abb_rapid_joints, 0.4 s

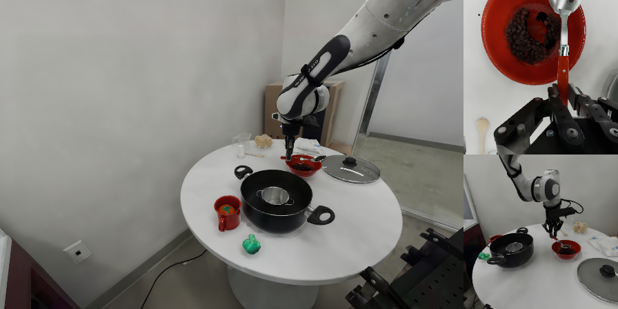R joints -17 48 10 -93 -14 139 -51, 677 -88 104, -1 -1 -100, -79 61 0, 16. Camera 137 403 501, 82 -33 -47, -40 -91 -7
MoveAbsJ [-16.6,47.6,10.2,-92.5,-13.5,138.8,-51.3], vmax, fine, tool0;
g_MoveTo 15.8;

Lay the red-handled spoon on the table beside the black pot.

MoveAbsJ [-18.5,40.8,9.5,-108.6,-14.3,147.6,-51.3], vmax, fine, tool0;
g_MoveTo 0.0;
